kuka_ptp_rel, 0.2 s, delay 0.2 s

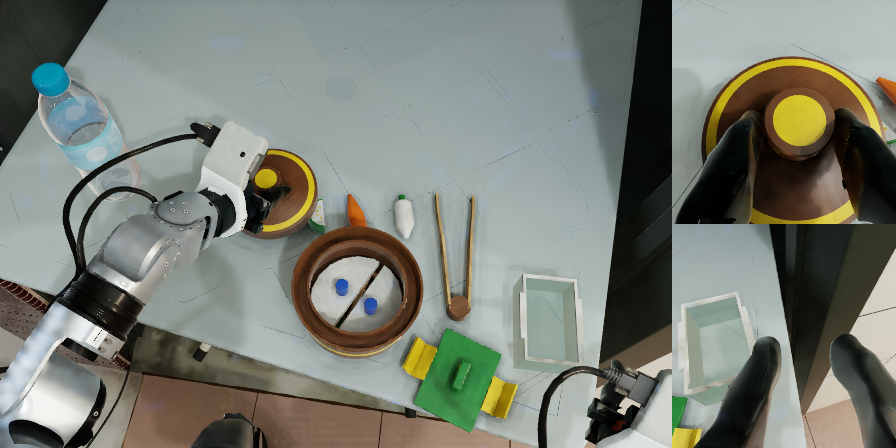R joints 38 -55 -24 -44 74 27 -39, 230 -300 109, 83 -32 -47, -36 -93 0, 25. L joints -46 26 -29 26 -42 42 -4, 432 91 61, 70 -35 -62, -44 -90 1, 36. Camera 88 -32 681, 43 5 -90, 11 -99 0

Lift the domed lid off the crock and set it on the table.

R: GRIP(25.9)
L: PTP_REL {A1 -0.26, A2 -0.21, A3 -0.13, A4 0.46, A5 0.08, A6 0.37, A7 0.38}
L: GRIP(47.8)
